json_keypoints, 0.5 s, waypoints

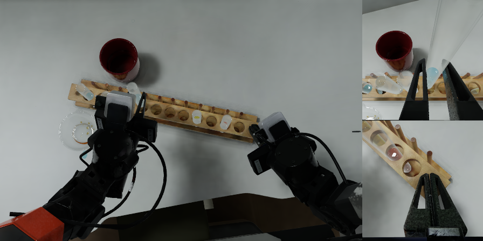R 282 -141 98, 69 32 -65, 42 -91 -1, 0. L 357 82 188, 86 -32 -40, -33 -94 4, 17. Camera 178 23 935, 17 -2 -99, -12 -99 0
{"right": {"points": [199.3, -179.6, 176.0, 277.4, -131.7, 97.9, 285.8, -149.8, 97.7]}, "left": {"points": [254.3, 120.2, 236.7, 351.0, 64.5, 188.8, 363.4, 99.5, 187.5]}}

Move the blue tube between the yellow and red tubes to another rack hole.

{"right": {"points": [198.4, -180.3, 174.1, 274.4, -133.8, 93.1, 282.8, -152.0, 93.0]}, "left": {"points": [213.1, 82.8, 227.8, 315.7, 31.4, 190.9, 323.4, 52.7, 189.8]}}
